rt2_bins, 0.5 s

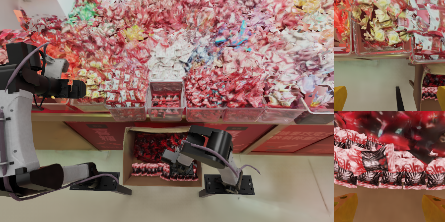R 76 -96 -115, -2 0 -100, 3 -100 0, 65. L 276 343 328, 51 2 -86, -1 -100 -2, 94. Camera -92 -38 835, 49 2 -87, 2 -100 -1

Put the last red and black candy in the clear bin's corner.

0 138 143 116 129 139 132 76 128 128 128 128 128 128 0
